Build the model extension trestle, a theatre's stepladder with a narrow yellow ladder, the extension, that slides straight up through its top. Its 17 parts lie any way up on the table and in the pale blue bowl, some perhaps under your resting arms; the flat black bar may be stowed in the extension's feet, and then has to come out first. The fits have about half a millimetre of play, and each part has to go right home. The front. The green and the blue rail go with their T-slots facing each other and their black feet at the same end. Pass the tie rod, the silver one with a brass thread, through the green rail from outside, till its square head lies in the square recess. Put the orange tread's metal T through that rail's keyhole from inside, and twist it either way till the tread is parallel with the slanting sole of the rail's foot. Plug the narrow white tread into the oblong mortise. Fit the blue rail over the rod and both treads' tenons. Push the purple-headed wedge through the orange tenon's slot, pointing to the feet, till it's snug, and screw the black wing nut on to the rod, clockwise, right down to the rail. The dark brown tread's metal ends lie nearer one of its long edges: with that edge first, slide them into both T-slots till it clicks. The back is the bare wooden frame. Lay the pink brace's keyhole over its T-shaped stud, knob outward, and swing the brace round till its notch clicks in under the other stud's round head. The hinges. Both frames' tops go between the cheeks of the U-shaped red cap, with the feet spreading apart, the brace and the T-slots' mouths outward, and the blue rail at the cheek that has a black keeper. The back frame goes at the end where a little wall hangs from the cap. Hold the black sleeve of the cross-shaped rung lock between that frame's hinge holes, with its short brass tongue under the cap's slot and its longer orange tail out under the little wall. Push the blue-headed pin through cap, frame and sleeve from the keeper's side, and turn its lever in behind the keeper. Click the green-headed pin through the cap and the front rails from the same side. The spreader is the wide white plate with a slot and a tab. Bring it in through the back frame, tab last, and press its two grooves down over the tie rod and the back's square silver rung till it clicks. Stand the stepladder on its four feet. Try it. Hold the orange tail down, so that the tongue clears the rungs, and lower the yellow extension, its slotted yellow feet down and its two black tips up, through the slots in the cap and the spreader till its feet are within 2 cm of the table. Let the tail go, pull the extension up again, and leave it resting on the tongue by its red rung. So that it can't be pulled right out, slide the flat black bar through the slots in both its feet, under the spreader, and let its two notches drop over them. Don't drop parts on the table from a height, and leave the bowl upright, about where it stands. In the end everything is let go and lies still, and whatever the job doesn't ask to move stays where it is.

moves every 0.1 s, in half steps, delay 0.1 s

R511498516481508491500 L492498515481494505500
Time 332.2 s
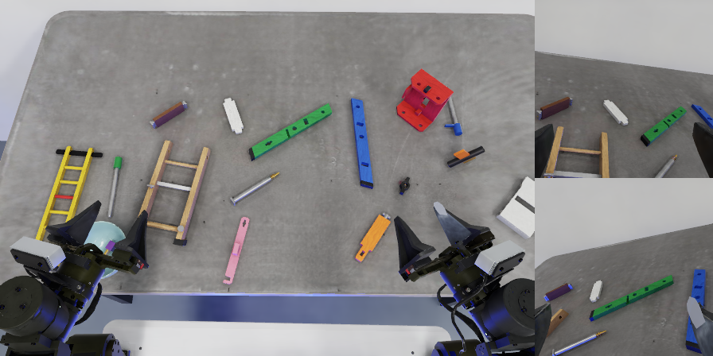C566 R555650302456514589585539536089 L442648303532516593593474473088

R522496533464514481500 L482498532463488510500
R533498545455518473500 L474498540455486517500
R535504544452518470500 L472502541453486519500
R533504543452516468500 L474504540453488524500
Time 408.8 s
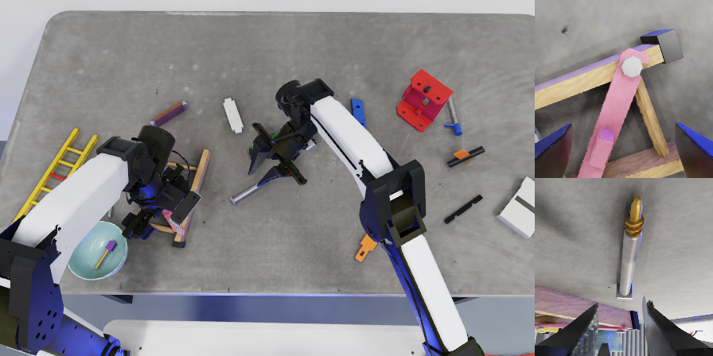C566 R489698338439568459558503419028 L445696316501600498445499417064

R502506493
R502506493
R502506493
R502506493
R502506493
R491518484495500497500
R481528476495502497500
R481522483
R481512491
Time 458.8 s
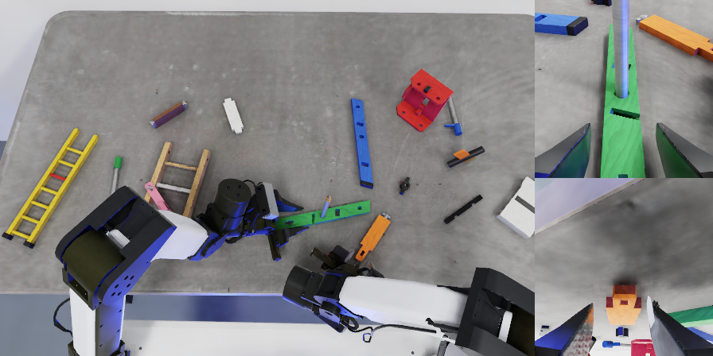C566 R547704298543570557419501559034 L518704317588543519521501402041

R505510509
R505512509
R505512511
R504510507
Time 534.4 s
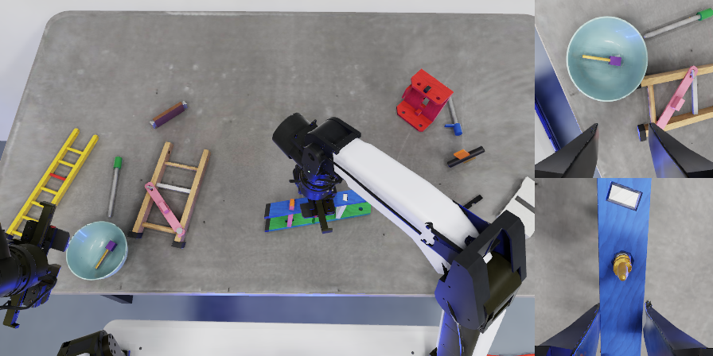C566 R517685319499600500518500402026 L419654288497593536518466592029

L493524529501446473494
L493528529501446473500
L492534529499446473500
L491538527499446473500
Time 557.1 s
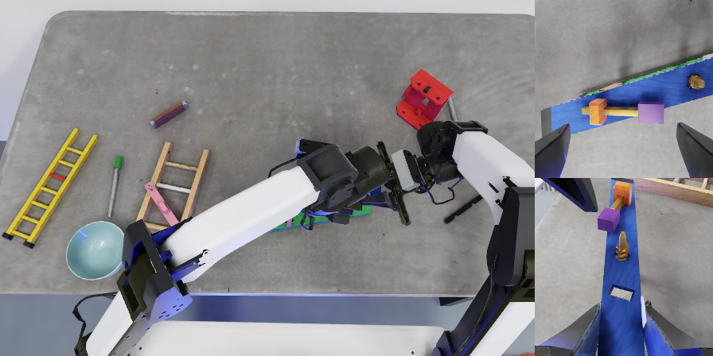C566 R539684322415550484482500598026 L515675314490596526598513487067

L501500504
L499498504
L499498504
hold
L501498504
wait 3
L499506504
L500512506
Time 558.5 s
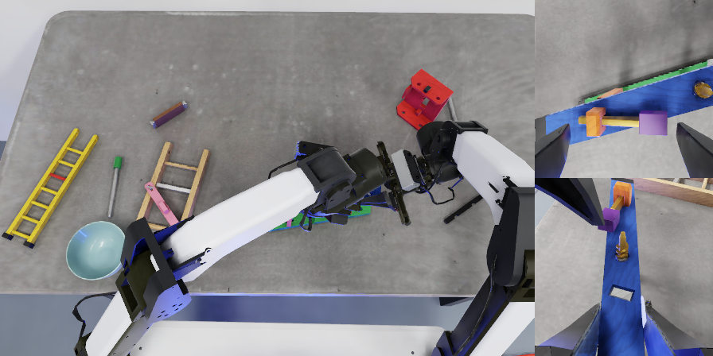C566 R539684322415550484482500598026 L514678315490596528598514487067

L499512504
L497512505
L499506504
hold
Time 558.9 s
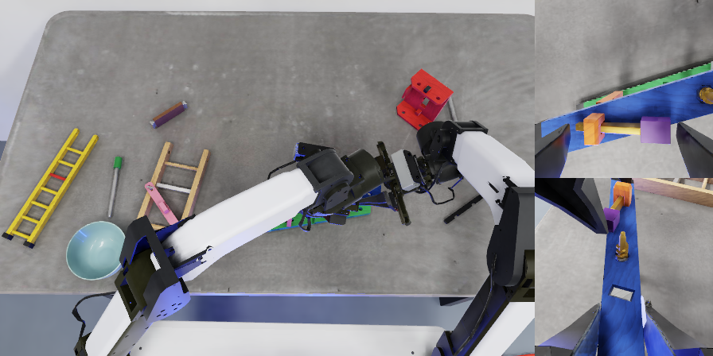C566 R539684322415550484482500598026 L514680316490596528598514487067

L501498502500502500460
L501498502500502500460
L501498502500500500460
L502500501499500498460
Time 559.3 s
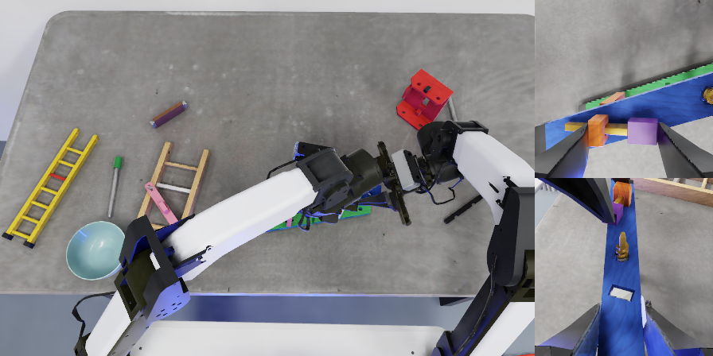C566 R539684322415550484482500598026 L514680316490596528598515486042

L502500501499500498460
L502498501499500498460
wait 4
R500500500500500500518 L502500501499500498514
R500500500500500500518 L502500501500500500512
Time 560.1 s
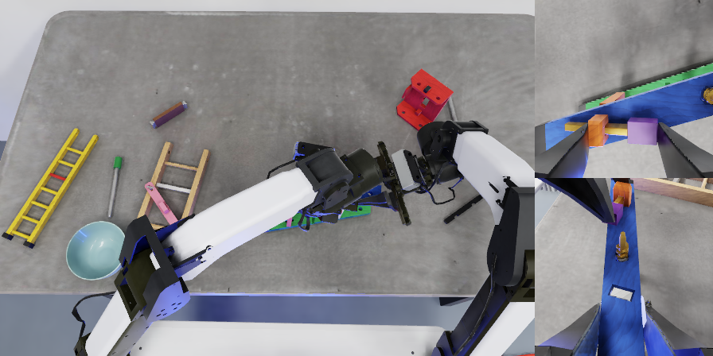C566 R539685322415550484482501598027 L514680316490596527598515486043

R498498501500500500515 L502500499500500500510
R496492501
R496492501 L499504498
R499492502 L499504498
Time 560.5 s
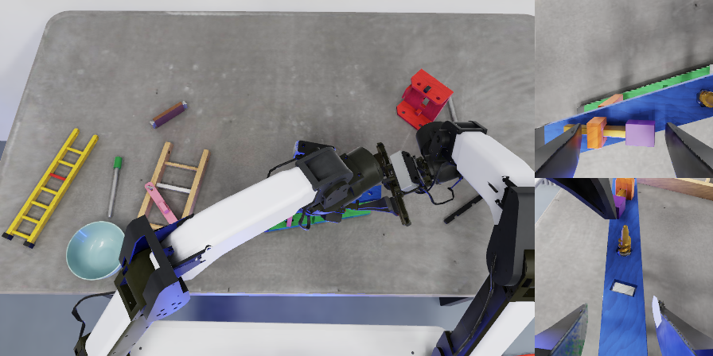C566 R539685322416552483481501598042 L515679317491596528598513486053

R499492502 L499504496
R521474507 L501476489
R544456510 L503448482
R569448510504496499500 L500460484
R580448503507488494500 L494492487
R568472498516476483500 L495508495
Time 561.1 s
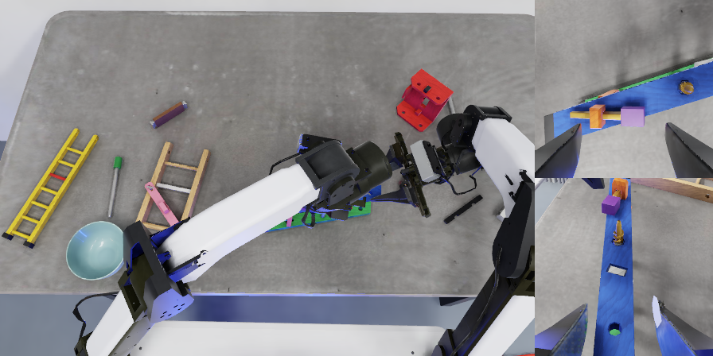C566 R551678325418555484479498598042 L515672315491596528598513485053

R554496491524466475500 L498508499
R540518495527462470500 L498506499
R535526501528462467500 L498506499
R530530510528462467500 L498506499
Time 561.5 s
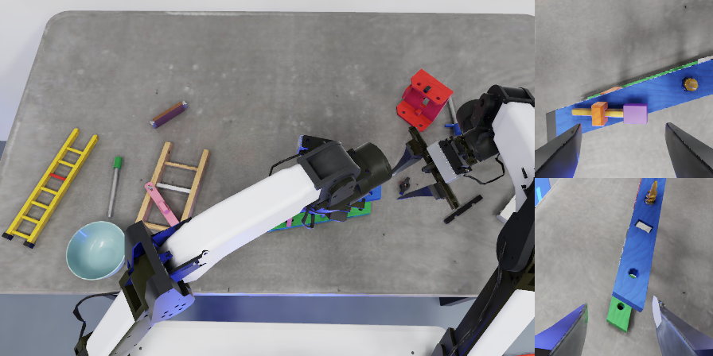C566 R560681325435573477456489589042 L515672315491596528598514485053

R530532517530462467500 L498506499
R531530522532464464500 L497506497
R532528526532466464500 L497506497
R532524533531466462500 L497506497
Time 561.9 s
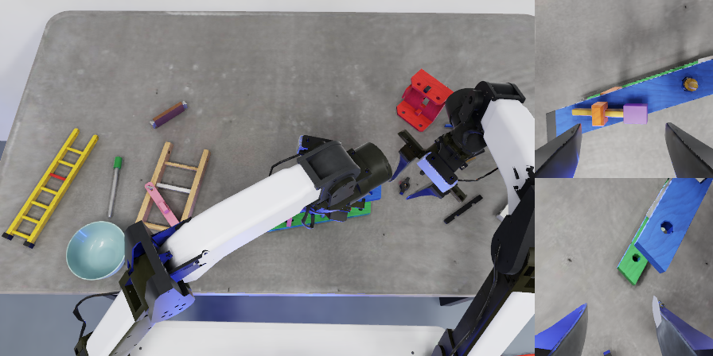C566 R566687329464591481431487571042 L515672315491596528598514485053

R532524535529466463500 L498506499
R534522538529466461500 L498506499
R536520540529468461500 L498504499
R531528535526474466500 L498504499
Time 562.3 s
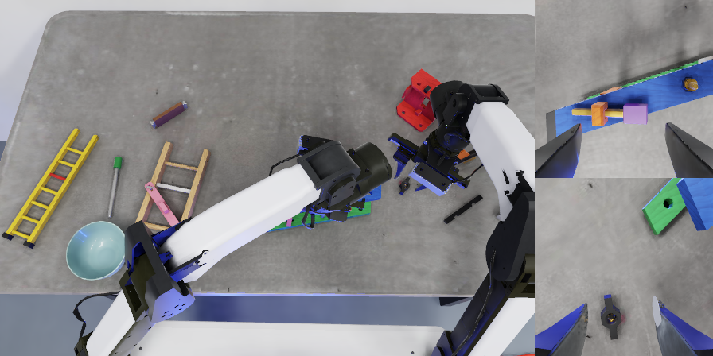C566 R573692336491599493415496553042 L515672315491596528598514485053

R526536528519478472500 L498504499
R515524517511488487500 L498504499
R505506509505494496500 L498504499
L498504499
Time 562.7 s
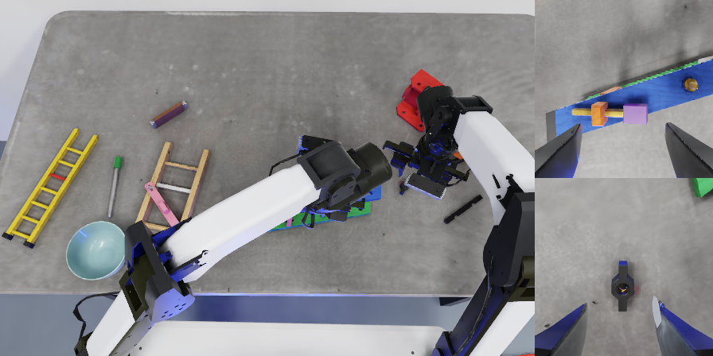C566 R575696339501600500411501546042 L515672315491596528598514485053

L498504499
L498504499
L498504499
L498504499
L498504499
hold
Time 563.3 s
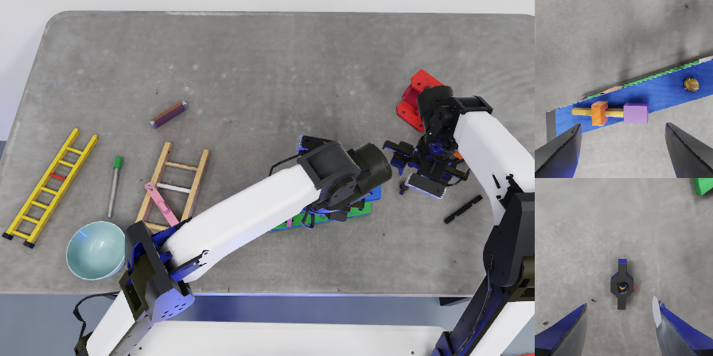C566 R575696339501600500411501546042 L515673314490596528598514486053

hold
hold
hold
R501518502
R501534502
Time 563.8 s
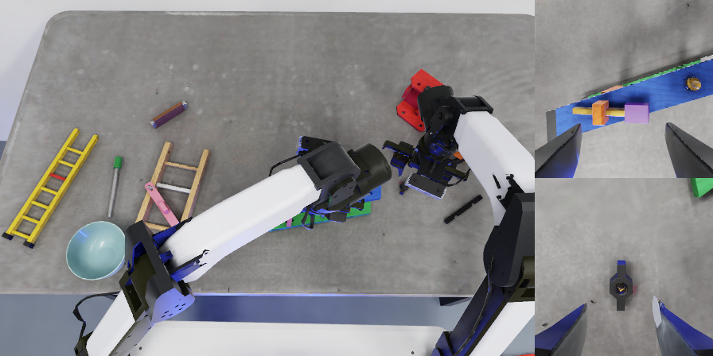C566 R575696339500600500411500546042 L515673314490596528598514486053

R501534502
R501530502
R501526504
R501526502
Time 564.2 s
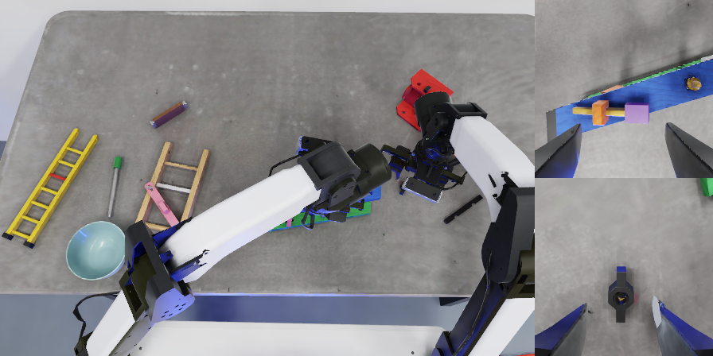C566 R575702339500600500411500546042 L515673314490596528598514486053

R501524502
R500518500
R500518500
R500520500
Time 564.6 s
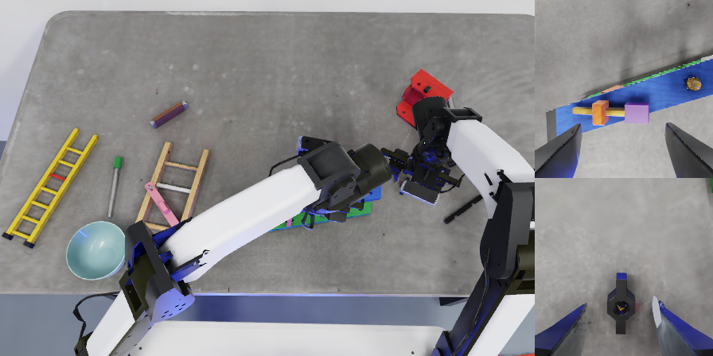C566 R575705339500600500411500546042 L515673314490596528598514486053

R500522500
R500516500
R500510500
R500506500
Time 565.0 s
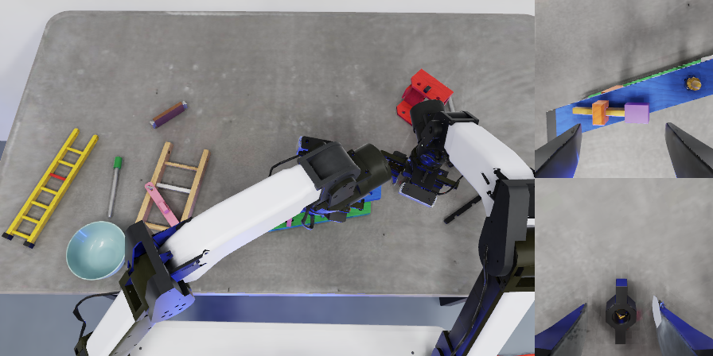C566 R575707339500600500411500546042 L515673314490596528598514486053

R499506498500500500460
R499506498500500500460
R500504500500502500473
R500504500500500500483
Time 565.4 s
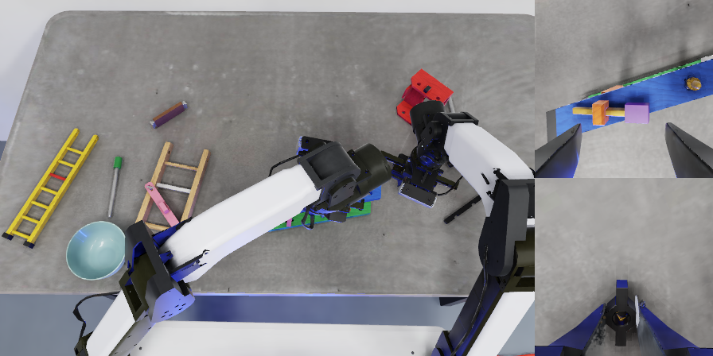C566 R575707339500600500411500546018 L515673314490596528598514486053

R500504500500500500483
R500504500500500500483
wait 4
L496496501498482486500
L490492501494464472500
L488488501491454461500
L492486502490452457500
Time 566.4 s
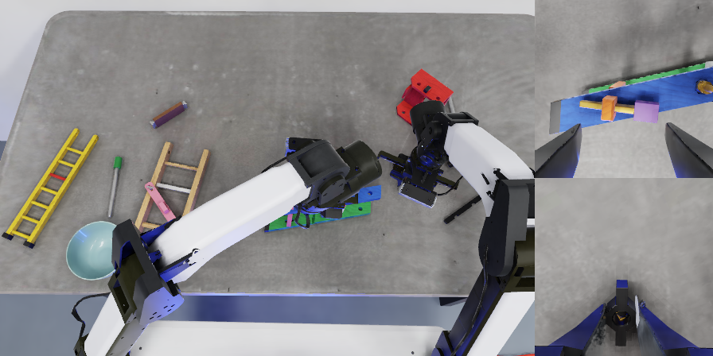C566 R575707339500600500411500546018 L512672314496597524600503503053

L496490499488452458500
L496492499486452458500
R500480500 L496494501484454459500
R499458498 L496494501484454459500
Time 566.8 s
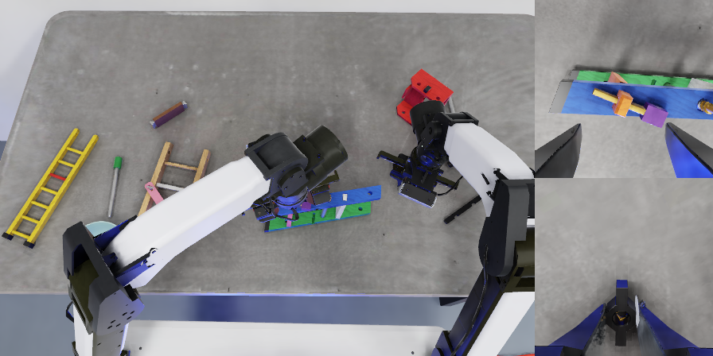C566 R575707339500600500411500546018 L509672314513598518592481534053

R493424496500502500490 L497496503484454459495
R487402491 L497494503482454459495
R467394480498508501490 L497496505482456457495
R452394470496512499490 L497498505480456458500
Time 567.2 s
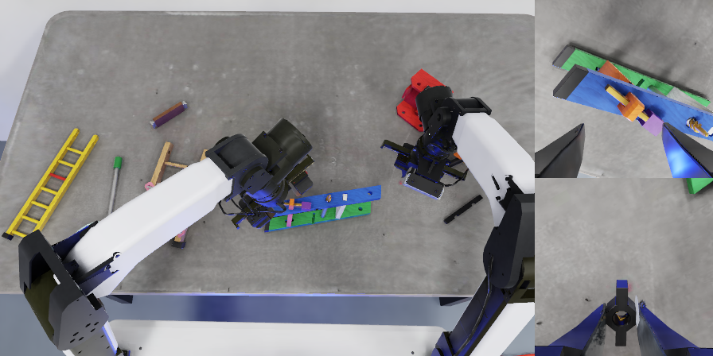C566 R571689339500600501412499547018 L506673315533593513569467565047

R434404462496518499490 L497498505480458458500
R426412458498522499490 L497496505478458456500
R415426455498526499490 L495496505478460456500
R409436455498528499490 L496498507478462456500
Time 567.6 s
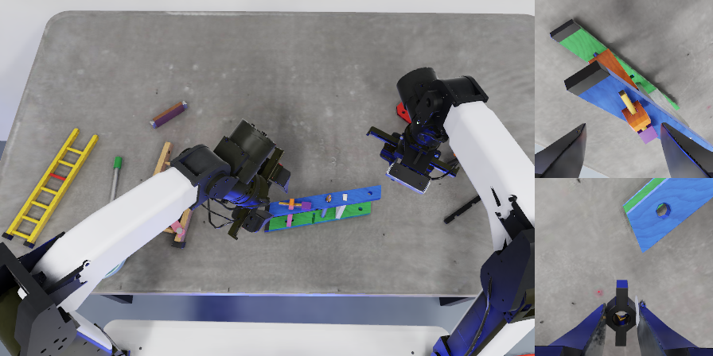C566 R556674332500600501418499557018 L503674315550585513539464585047

R402452453498530499490 L495498505475462455500
R400462453499532498490 L495498504473464454500
R401482457500534500490 L492498502473466454500
R404500460500532500490 L490498503473468454500
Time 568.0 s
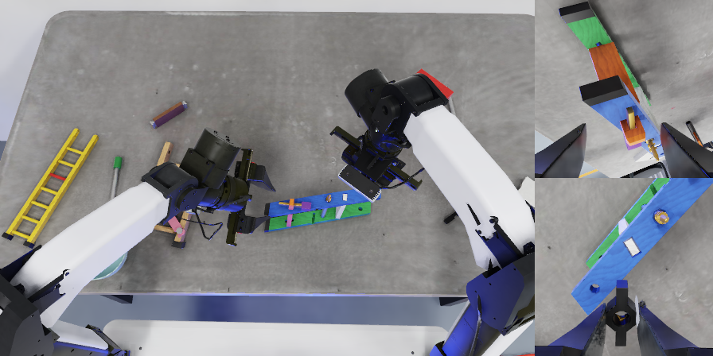C566 R538669324500600500427500568018 L499677316565575513512473596047

R432522473500524500490 L492498500473470454500
R457532487502518499490 L493500498472472452500
R483522498502512499490 L508504498474478457500
R492506502504506501490 L521508500477484463500
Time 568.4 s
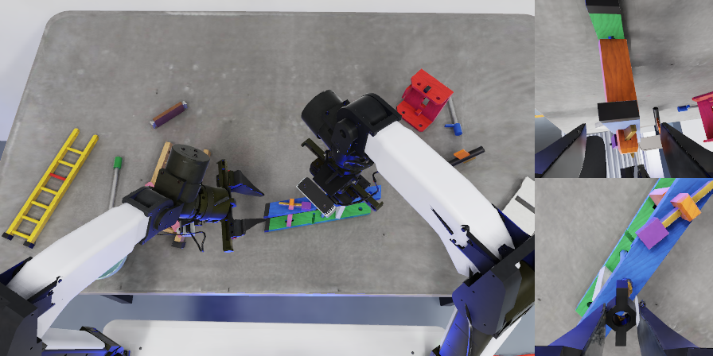C566 R529674320501600499435501576018 L497680315579559515487491599047

R499494502 L521500500489492474500
R501492502 L511492501496498487500
R501492502 L508486500502502493500
R501492502 L505490496501504496500
